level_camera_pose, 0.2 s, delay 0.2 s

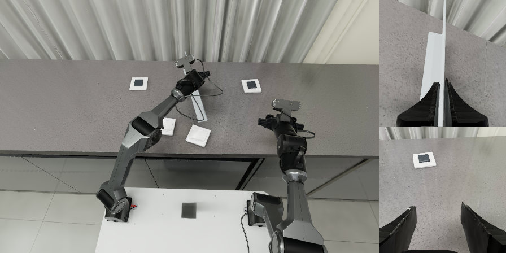R 310 621 440, 18 53 83, 98 -4 -19, 50. L 10 683 709, 1 67 74, 95 -24 20, 5. Camera 785, -1 84 54, 100 1 0
R578655360518553583598496481050 L503671427501567574595476520005

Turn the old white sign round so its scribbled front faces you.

L502668427502566575595474520000
